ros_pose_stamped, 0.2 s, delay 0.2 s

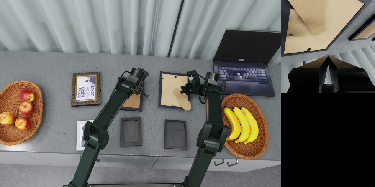R 524 -268 99, 48 54 -69, -39 84 39, 0. L 537 -20 91, 49 -17 -86, 61 77 19, 4. Camera -8 2 1135, 43 -4 -90, -1 -100 4
right_pose: {position: {x: 0.5243, y: -0.2683, z: 0.0987}, orientation: {x: -0.131, y: 0.911, z: 0.254, w: 0.298}}
right_gripper: {position: 0.0000}
left_pose: {position: {x: 0.5368, y: -0.0203, z: 0.0907}, orientation: {x: 0.337, y: 0.902, z: 0.005, w: 0.268}}
left_gripper: {position: 0.0036}

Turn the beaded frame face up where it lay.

right_pose: {position: {x: 0.5217, y: -0.3615, z: 0.0602}, orientation: {x: 0.116, y: 0.923, z: 0.263, w: 0.256}}
left_pose: {position: {x: 0.5451, y: -0.1224, z: 0.0569}, orientation: {x: 0.497, y: 0.782, z: -0.205, w: 0.316}}
left_gripper: {position: 0.0000}
